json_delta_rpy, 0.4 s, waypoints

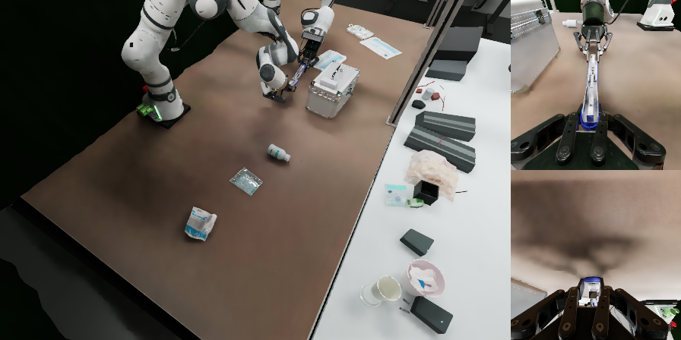R 420 -40 15, -1 73 -68, -100 -1 1, 34. L 419 155 24, -2 -76 -64, -100 1 1, 31. Camera 860 -1137 868, -29 50 -81, 86 51 1

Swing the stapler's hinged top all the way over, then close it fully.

{"right": {"position": {"x": -3.5, "y": 1.2, "z": 1.0}, "rotation": {"roll": 0.1, "pitch": -0.3, "yaw": 0.4}, "grip": 0.00}, "left": {"position": {"x": -1.1, "y": -4.2, "z": 26.6}, "rotation": {"roll": 18.9, "pitch": -1.2, "yaw": 0.0}, "grip": 0.00}}
